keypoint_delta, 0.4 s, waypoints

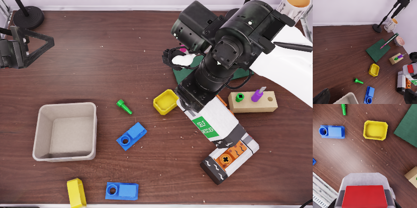R 89 507 259, -16 99 7, 69 6 72, 60. L -236 386 320, 63 51 59, 77 -45 -45, 94. Camera 723, 0 90 43, 100 0 0

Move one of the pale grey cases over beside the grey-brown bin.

R465471453547507546430481505 L596497521525446385598535353
